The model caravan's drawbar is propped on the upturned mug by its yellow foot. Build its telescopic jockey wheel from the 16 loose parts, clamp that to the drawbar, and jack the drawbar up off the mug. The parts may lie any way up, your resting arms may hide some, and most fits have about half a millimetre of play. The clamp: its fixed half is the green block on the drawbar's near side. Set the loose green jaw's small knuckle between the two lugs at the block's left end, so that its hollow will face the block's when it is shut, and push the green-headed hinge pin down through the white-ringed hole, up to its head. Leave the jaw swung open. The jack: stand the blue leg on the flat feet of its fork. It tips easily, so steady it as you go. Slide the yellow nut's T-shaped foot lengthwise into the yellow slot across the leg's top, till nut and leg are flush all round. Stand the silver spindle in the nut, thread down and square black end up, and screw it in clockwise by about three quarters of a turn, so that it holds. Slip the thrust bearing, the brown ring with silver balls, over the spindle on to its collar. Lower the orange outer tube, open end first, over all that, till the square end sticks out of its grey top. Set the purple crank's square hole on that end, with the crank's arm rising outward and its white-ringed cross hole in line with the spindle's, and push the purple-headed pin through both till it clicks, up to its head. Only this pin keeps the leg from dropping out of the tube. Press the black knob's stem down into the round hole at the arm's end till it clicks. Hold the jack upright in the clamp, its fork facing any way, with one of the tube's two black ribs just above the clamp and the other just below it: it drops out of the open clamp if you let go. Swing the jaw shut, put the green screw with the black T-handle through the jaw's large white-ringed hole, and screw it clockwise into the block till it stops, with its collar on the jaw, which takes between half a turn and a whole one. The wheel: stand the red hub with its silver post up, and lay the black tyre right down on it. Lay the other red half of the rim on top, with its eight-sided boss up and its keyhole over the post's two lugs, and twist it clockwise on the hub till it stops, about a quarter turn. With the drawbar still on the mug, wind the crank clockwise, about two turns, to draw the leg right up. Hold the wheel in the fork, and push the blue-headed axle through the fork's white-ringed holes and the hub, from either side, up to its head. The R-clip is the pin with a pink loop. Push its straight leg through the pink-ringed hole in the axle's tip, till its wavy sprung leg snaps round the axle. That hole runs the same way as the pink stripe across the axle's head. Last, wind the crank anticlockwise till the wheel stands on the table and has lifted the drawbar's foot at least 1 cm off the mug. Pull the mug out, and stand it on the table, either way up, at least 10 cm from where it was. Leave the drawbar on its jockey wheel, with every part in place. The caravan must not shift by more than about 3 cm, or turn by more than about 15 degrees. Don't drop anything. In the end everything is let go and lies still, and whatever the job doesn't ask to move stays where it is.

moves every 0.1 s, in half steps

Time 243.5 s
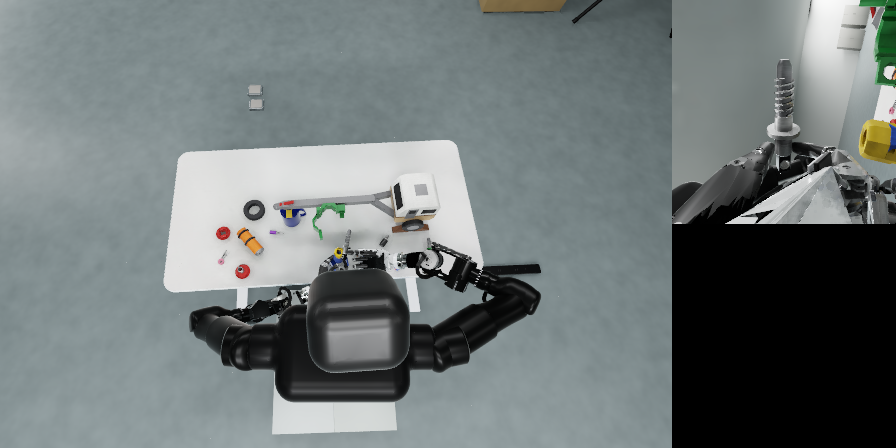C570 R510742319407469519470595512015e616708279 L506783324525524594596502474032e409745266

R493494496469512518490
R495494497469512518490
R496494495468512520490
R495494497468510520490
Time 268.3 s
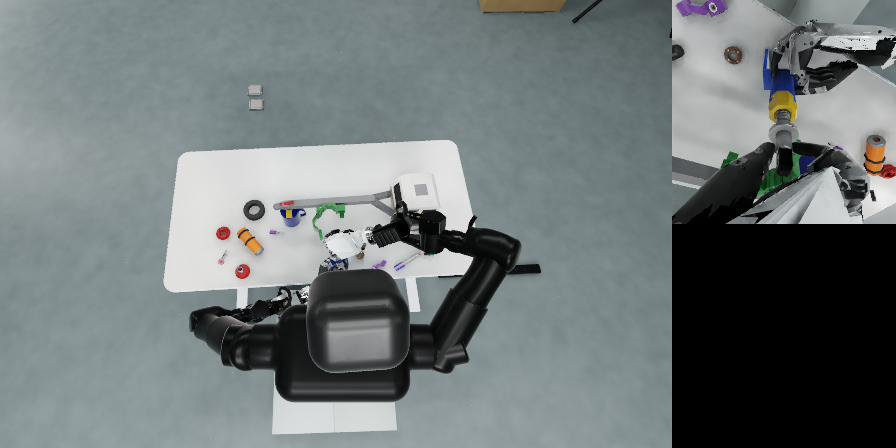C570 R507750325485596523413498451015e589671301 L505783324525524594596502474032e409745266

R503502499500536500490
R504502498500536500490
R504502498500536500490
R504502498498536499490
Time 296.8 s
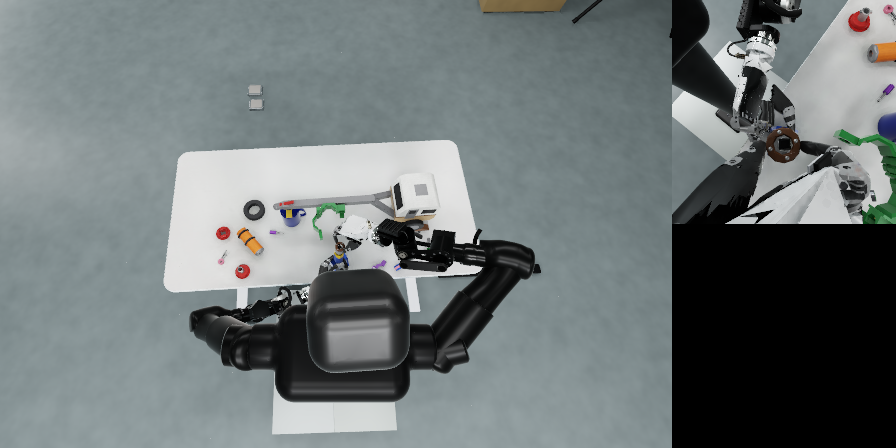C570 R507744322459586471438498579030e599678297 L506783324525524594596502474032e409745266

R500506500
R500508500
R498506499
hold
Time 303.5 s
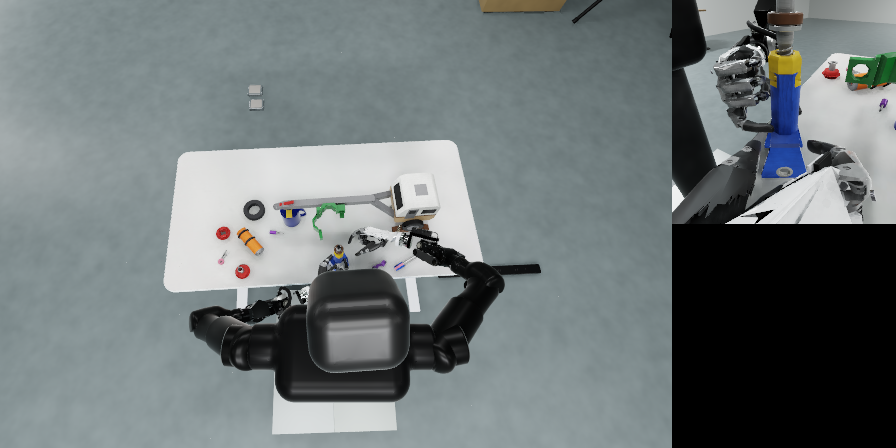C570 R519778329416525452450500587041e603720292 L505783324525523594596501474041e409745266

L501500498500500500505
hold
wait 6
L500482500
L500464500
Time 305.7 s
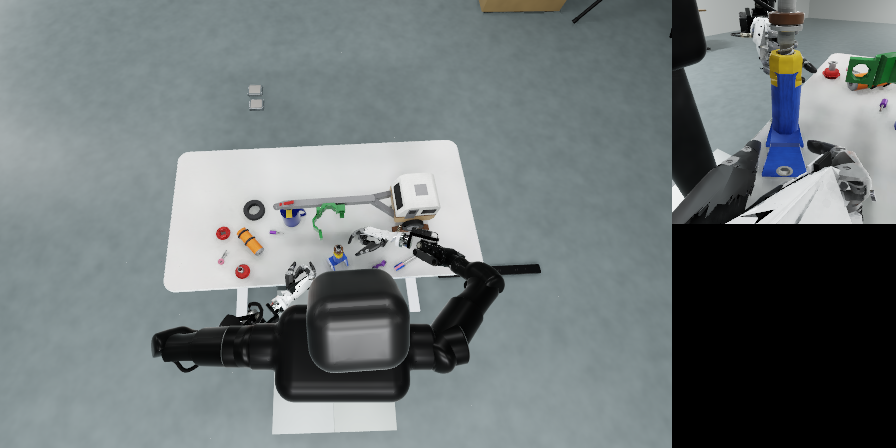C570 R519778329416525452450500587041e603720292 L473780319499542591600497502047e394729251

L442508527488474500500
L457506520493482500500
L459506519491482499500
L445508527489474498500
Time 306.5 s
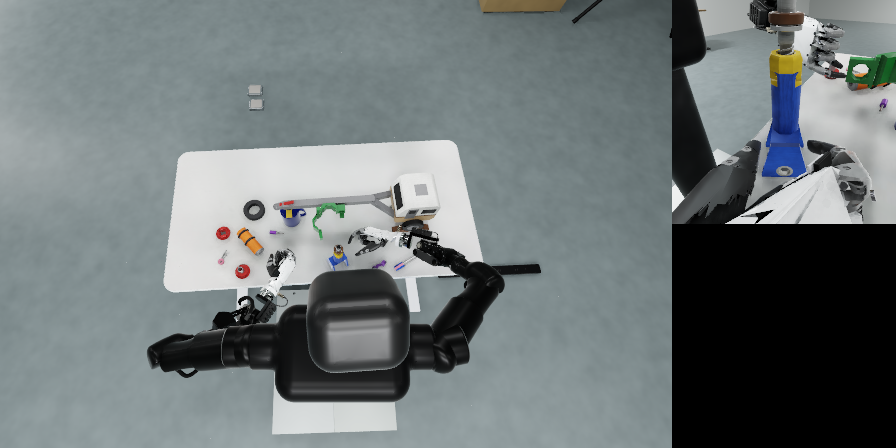C570 R519778329416525452450500587041e603720292 L454782329473553580594497533051e393728245

L457506520492480497500
L443508526490476496500e509512475
L453506522492480497500e513516468
L451512514490480496500
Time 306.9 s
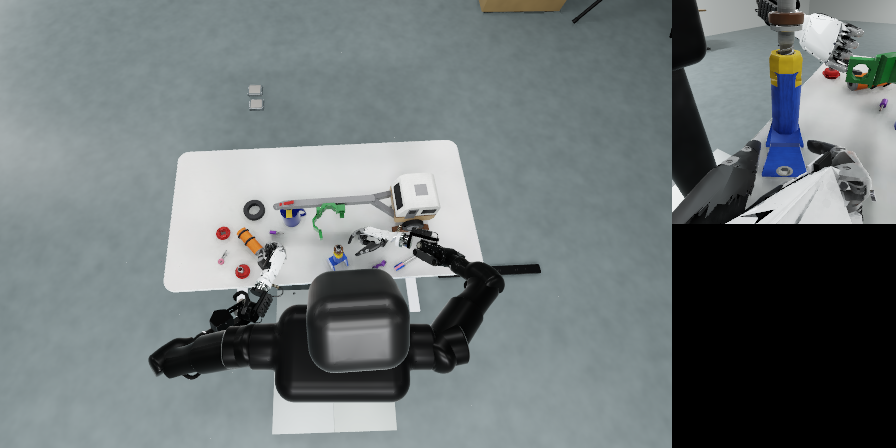C570 R519778329416525452450500587041e603720292 L444783334462557573588498547051e395730242

L443512518490476494500
L448506522493478496500e514518483
L458506518495482497500e518524479
L464510512493484496500
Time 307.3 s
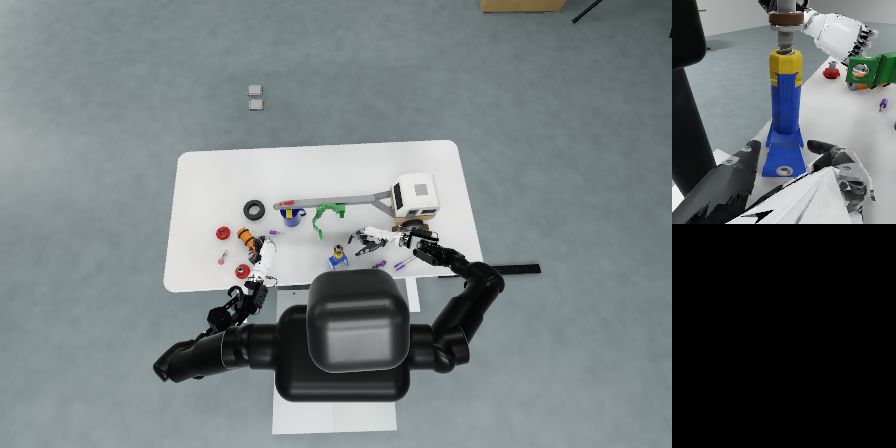C570 R519778329416525452450500587041e603720292 L432785338453563562579498561051e398733239

L468510513493488496500
L474504512495490497500e519522486
L481502511497492498500e525526480
L489512502498494496500
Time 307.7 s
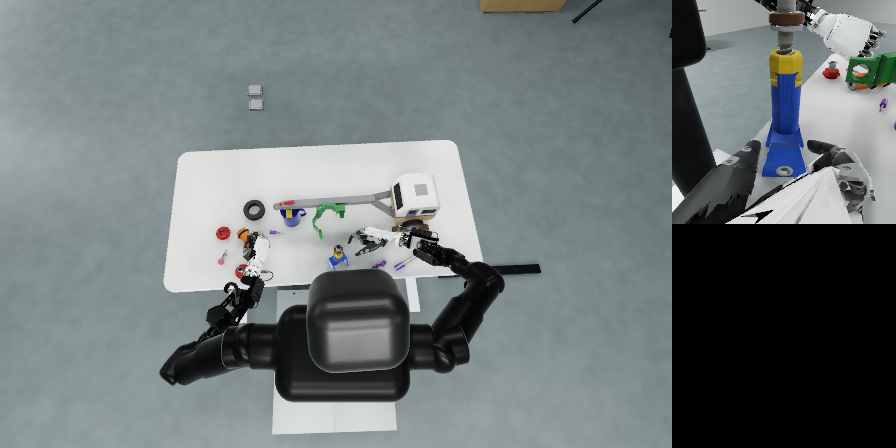C570 R519778329416525452450500587041e603720292 L427786341450565557575499567051e401737237

L494514501
L494514501498498499500e524524485
L496514502e531530482
L497518498498496496500
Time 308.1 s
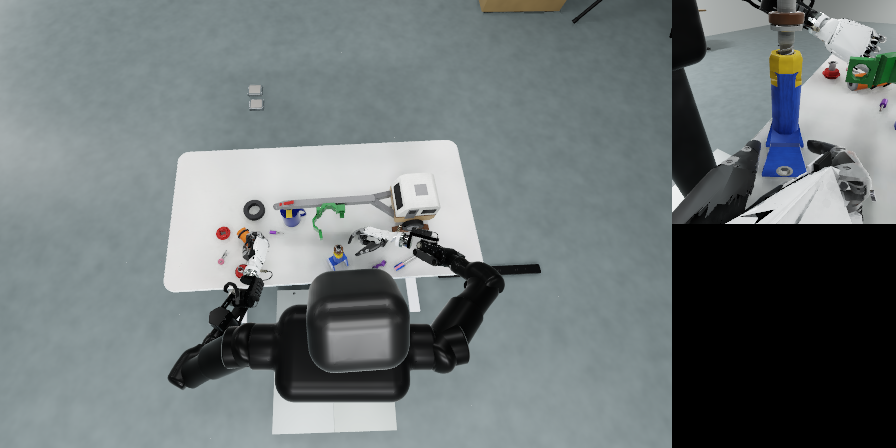C570 R519778329416525452450500587041e603720292 L426789341450566556574499568051e404740235

L497514501
L499506502
Le514512492
Le514512492
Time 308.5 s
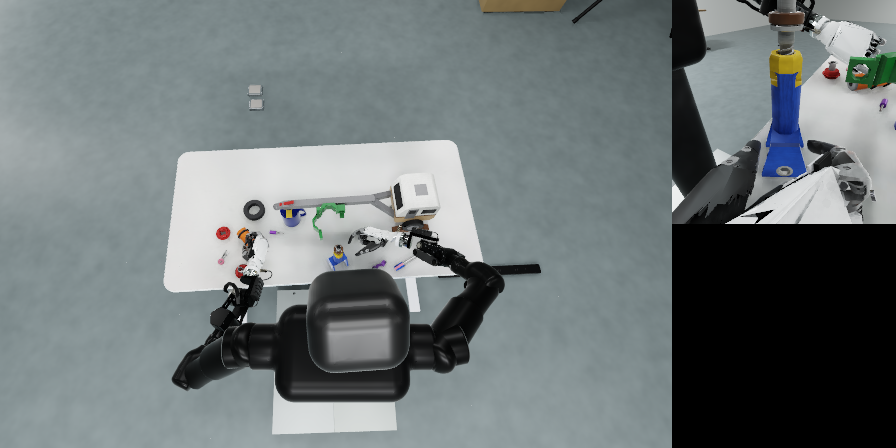C570 R519778329416525452450500587041e603720292 L425790341450566555573499568051e406742234

hold
hold
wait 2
L500508500
L500516500
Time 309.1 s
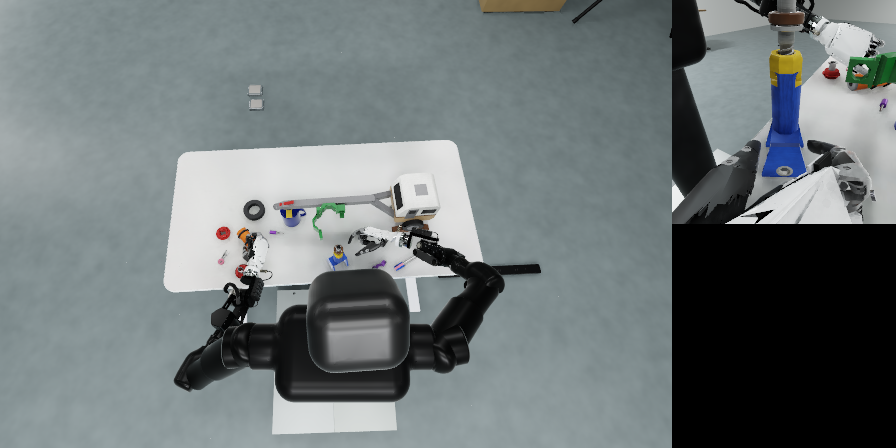C570 R519778329416525452450500587042e603720292 L425791341450567555573499568051e408743233

L500512500e526520488
L502510501e532522487
L501516498
L501516498
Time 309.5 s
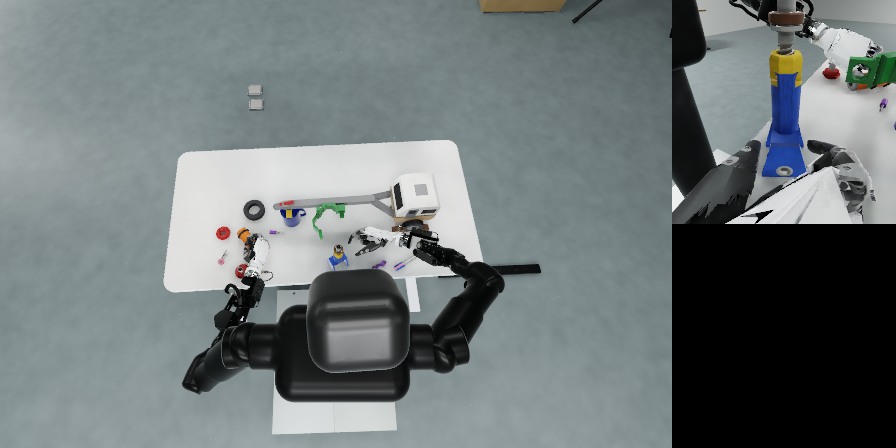C570 R519778329416525452450500587042e603720292 L425793341450567555573499568051e411746232

L500512500
L502514501e525516495
L502510501e528518494
L501506498501498498489
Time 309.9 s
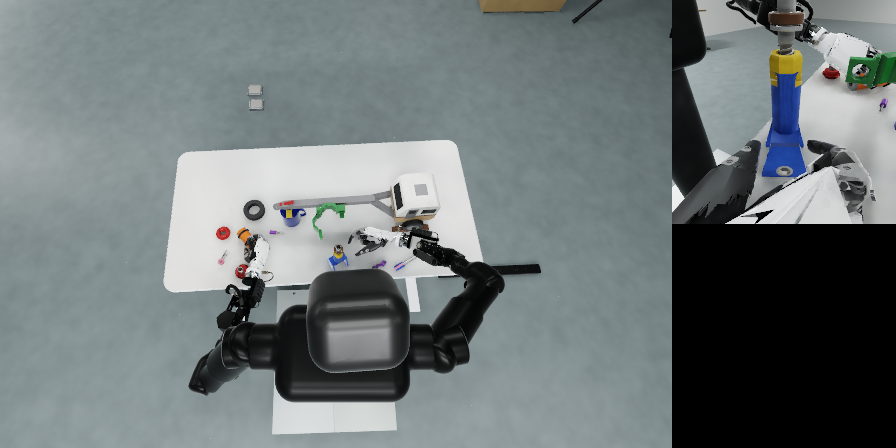C570 R519778329416525452450500587042e603720292 L425796341450566555573498568051e415748231

L501502498500498500489
L500500500500498500494
hold
hold
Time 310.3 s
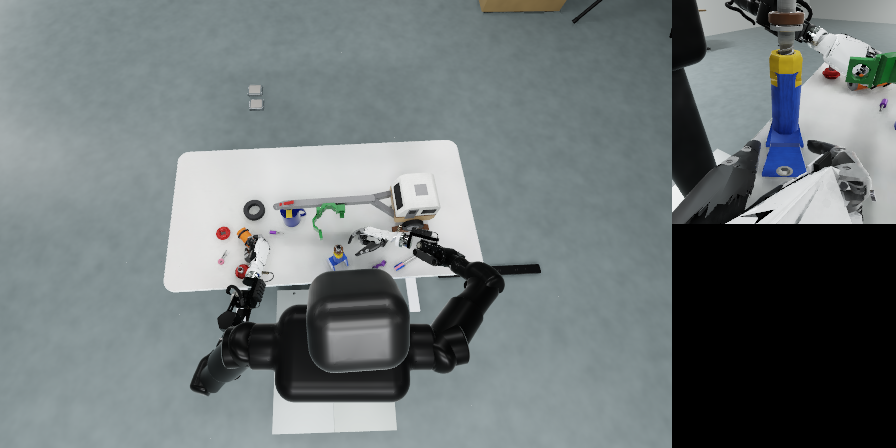C570 R519778329416525452450500587042e603720292 L425796341449566555573499569045e416748231

hold
L501498503500500500493
L502498501500500500493
hold
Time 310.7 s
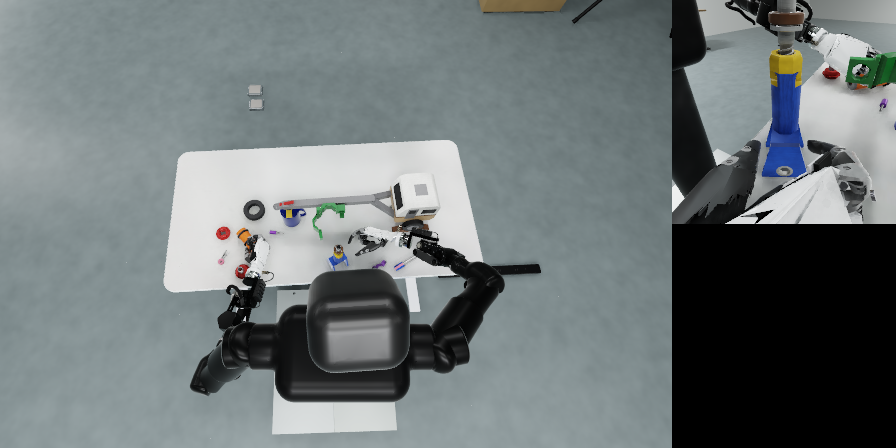C570 R519778329416525452450500587042e603720292 L425796341449567555573499569040e416748231

hold
hold
hold
L500500500500500500464
L500500500500500500464
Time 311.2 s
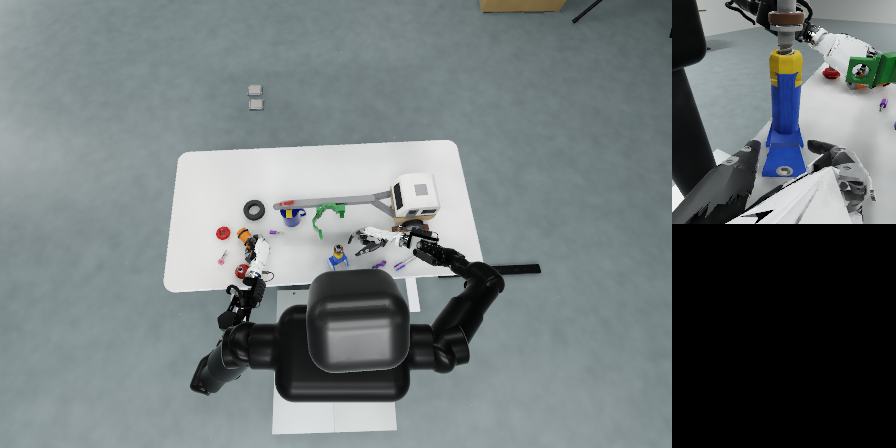C570 R519778329416525452450500587042e603720292 L425796341449567555573499569040e416748231

L500500500500500500465
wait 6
R484504492
R466510483500502500500
R460510477498504499500
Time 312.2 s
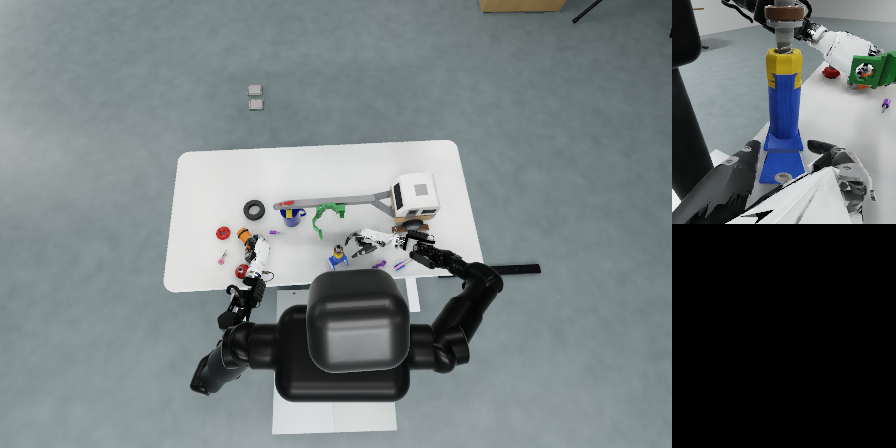C570 R516779328416526452451500587042e602721292 L425796341449567555573499569039e416748231

R464508479
R474506486e498520489
R479506489e499522487
R485510483
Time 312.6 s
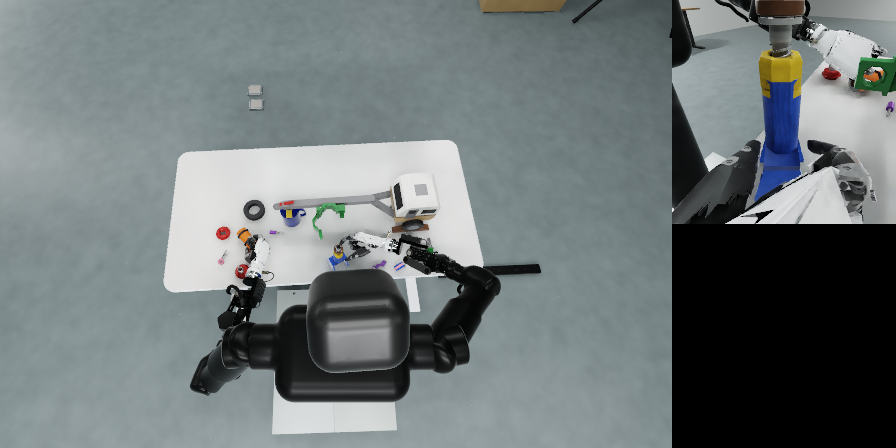C570 R510780325415526454452500588042e602724291 L425796341449567555573499569039e416748231

R485506486
R485504493
R487504494
R493502496
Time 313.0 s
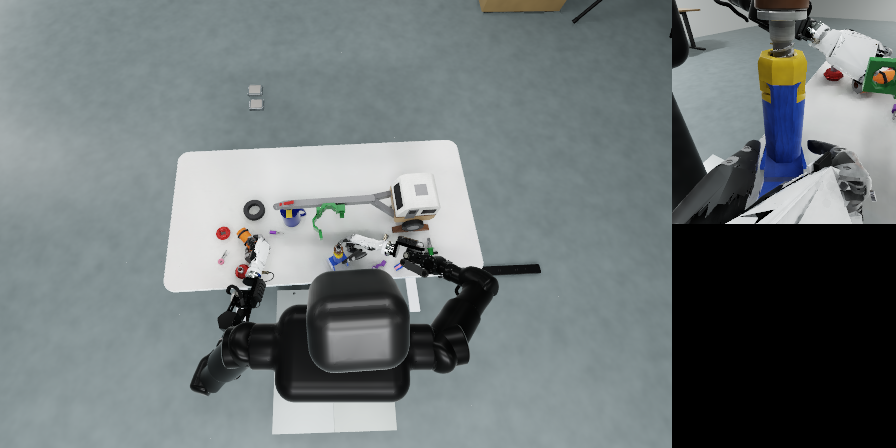C570 R508781323415526453452501588042e601726290 L425796341449567555573499569039e416748231

R493502496
R492504495
R490504494
R495502497500502500489e501510491
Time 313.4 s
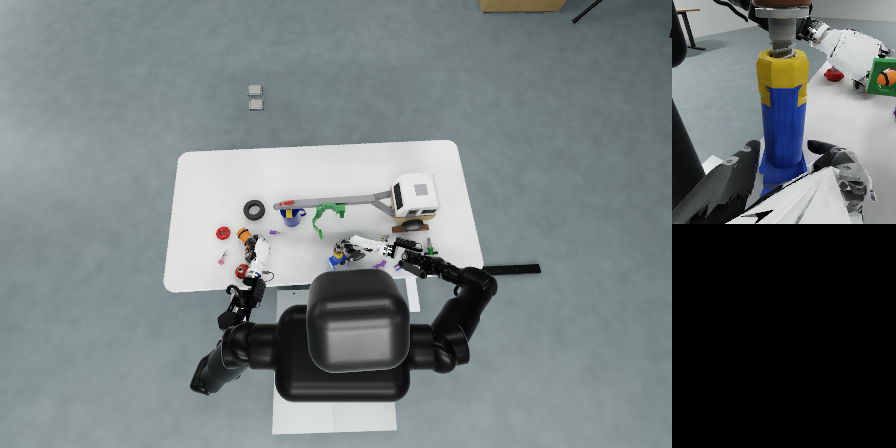C570 R506781322415526453452501588042e601726290 L425796341449567555573499569039e416748231

R498502499500502500489e503508492
R500504496497500501494
hold
hold
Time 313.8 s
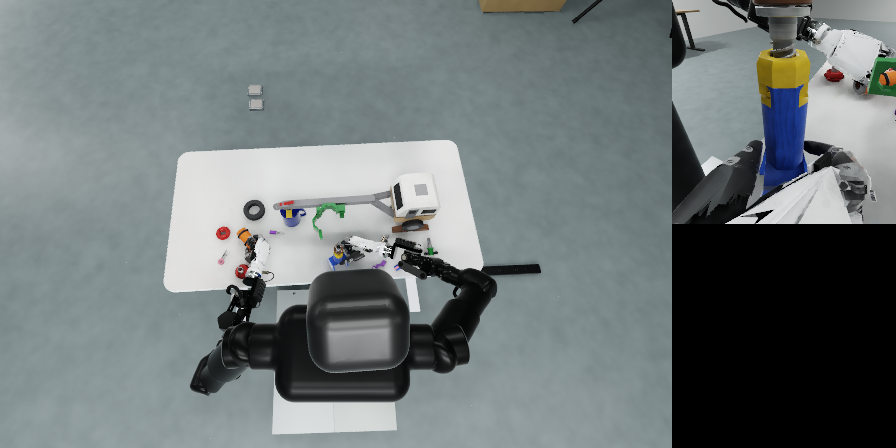C570 R506782322415525454452501588036e601727289 L425796341449567555573499569039e416748231

hold
R502500501500500500493
R502500501500500500493
hold
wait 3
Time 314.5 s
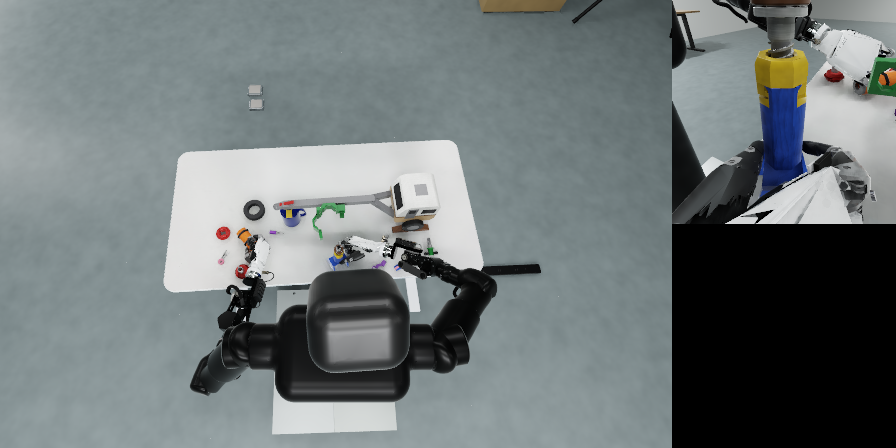C570 R506782322415525454452501588031e601727289 L425796341449567555573499569039e416748231

R500500500501500498473
R500500500501500498473
R500500500500500500473
hold
